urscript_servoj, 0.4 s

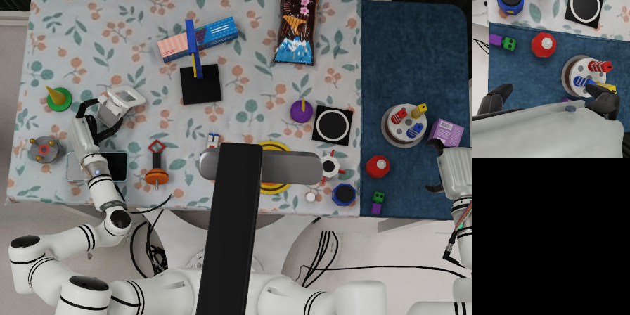R joints 5 -42 7 -104 -88 64 10, 328 -437 185, 23 30 -93, 96 7 26, 86, tips -2 51 131, -2 152 138, -12 91 82, -30 90 78, -49 95 76. L joints -15 -106 -25 -83 46 78 -5, 449 322 55, 79 -58 -21, 59 81 -1, 70, tips 15 54 135, 17 140 143, 22 87 83, 39 88 76, 57 95 71. Camera 70 -19 1449, 20 1 -98, 5 -100 0
servoj([0.0925, -0.7268, 0.1203, -1.8128, -1.5410, 1.1148, 0.1751]) # right
rq_move(46) # right
set_thumb([-0.002, 0.051, 0.131]) # right
set_index([-0.002, 0.152, 0.138]) # right
set_middle([-0.012, 0.091, 0.082]) # right
set_ring([-0.030, 0.090, 0.078]) # right
set_little([-0.049, 0.095, 0.076]) # right
servoj([-0.2638, -1.8536, -0.4330, -1.4511, 0.7952, 1.3648, -0.0801]) # left
rq_move(86) # left
set_thumb([0.015, 0.054, 0.135]) # left
set_index([0.017, 0.140, 0.143]) # left
set_middle([0.022, 0.087, 0.083]) # left
set_ring([0.039, 0.088, 0.076]) # left
set_little([0.057, 0.095, 0.071]) # left

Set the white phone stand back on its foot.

rq_move(32) # right
servoj([-0.2647, -1.7996, -0.4519, -1.5580, 0.7628, 1.3851, -0.0075]) # left
rq_move(195) # left
